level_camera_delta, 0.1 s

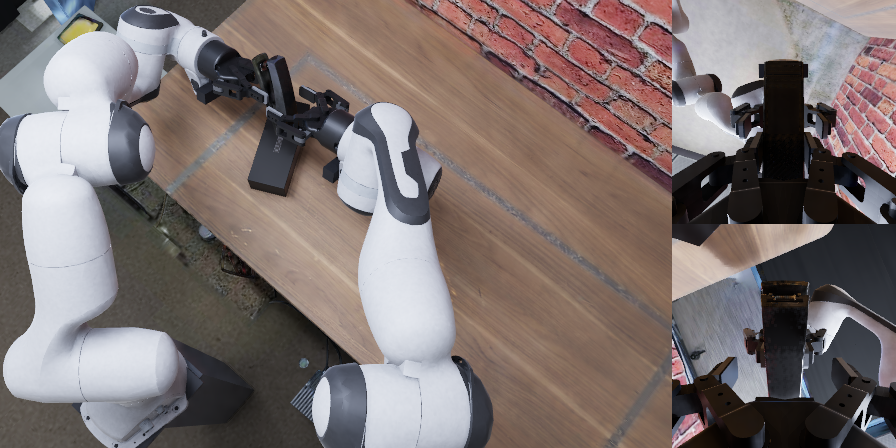R -91 1061 559, -78 22 59, -62 -39 -68, 85. L -126 1070 587, 78 -22 -59, 62 39 68, 35. Camera 1325, 0 96 29, 100 0 0

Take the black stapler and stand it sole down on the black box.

R501501499500500500500 L500501501500501500465
